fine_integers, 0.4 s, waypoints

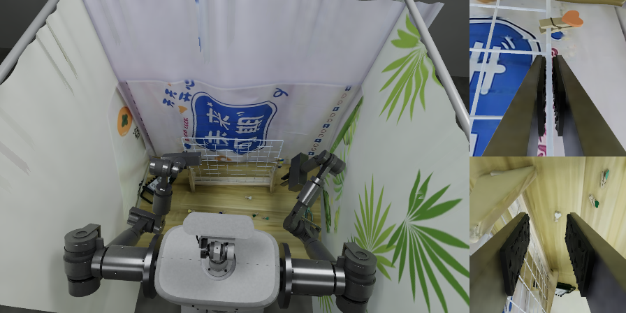R 517 -271 234, 8 36 -93, -99 12 -4, 26. L 568 221 354, 69 8 -72, -13 99 -1, 4. Camera -159 -36 1514, 53 1 -85, 7 -100 2
51658,-27055,23366,-18709,21007,3159,2595,56823,22124,35373,-1588,23680,501,401

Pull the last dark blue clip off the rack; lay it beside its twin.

58551,-27869,24320,-18765,20927,3100,2600,56838,22131,35373,-1575,23679,503,0
